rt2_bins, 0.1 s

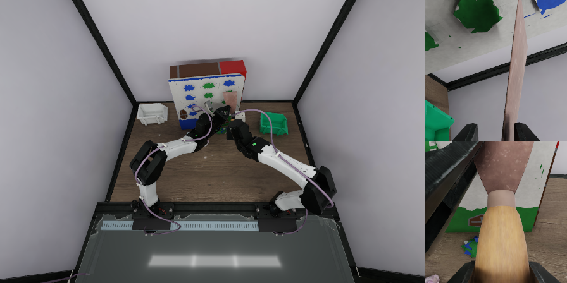R 357 -99 257, 89 11 -45, 12 -99 -1, 28. L 432 -69 288, 79 -61 1, -21 -25 94, 20. Camera -168 0 958, 52 1 -85, 0 -100 -1

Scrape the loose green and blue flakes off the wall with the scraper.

0 128 128 128 128 128 128 255 128 128 128 128 128 128 200
